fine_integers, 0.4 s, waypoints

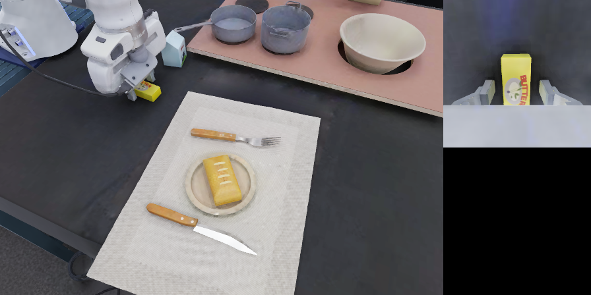R 340 -65 21, -1 0 -100, 8 100 0, 60. Camera 727 -454 481, -25 53 -81, 92 40 -2
33990,-6480,2114,-1312,-31329,43,5963

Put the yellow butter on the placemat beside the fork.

34119,-6546,1628,-1311,-31394,-5,1421
